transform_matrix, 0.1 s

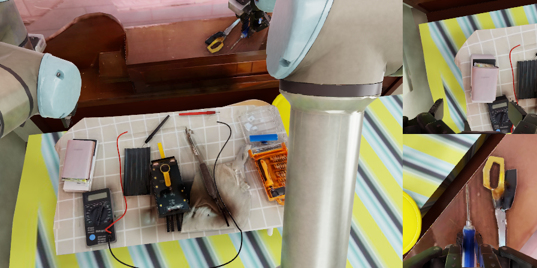R 755 -212 29, 1 0 -100, 74 67 0, 19. L 409 275 177, -20 2 -98, -11 -99 0, 87. Camera 70 -3 840, 41 -6 -91, -7 -100 3
right matrix: -0.670 0.742 0.006 0.755 0.742 0.670 0.001 -0.212 -0.004 0.005 -1.000 0.029; gripper: 0.019
left matrix: 0.973 -0.113 -0.201 0.409 -0.111 -0.994 0.022 0.275 -0.202 0.001 -0.979 0.177; gripper: 0.087

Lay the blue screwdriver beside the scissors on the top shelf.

right matrix: -0.670 0.743 0.004 0.755 0.743 0.670 0.001 -0.212 -0.002 0.003 -1.000 0.025; gripper: 0.003
left matrix: 0.973 -0.112 -0.202 0.409 -0.110 -0.994 0.022 0.275 -0.203 0.000 -0.979 0.177; gripper: 0.088
